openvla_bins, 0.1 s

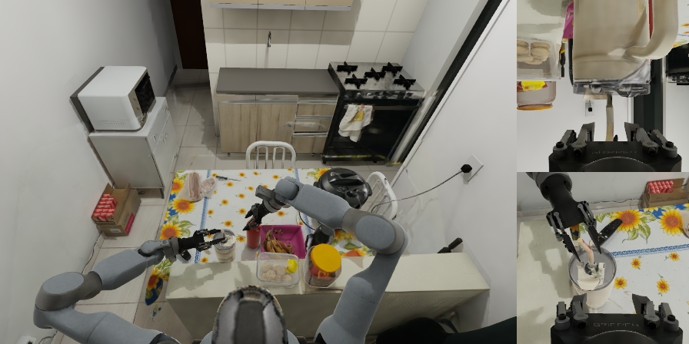R -59 225 1102, -57 53 63, 12 -71 70, 61. L -164 281 1124, 94 -18 31, -34 -68 65, 41. Camera 1313, 3 -70 -72

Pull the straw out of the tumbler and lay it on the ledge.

128 128 128 128 128 128 156 129 128 128 128 128 128 100
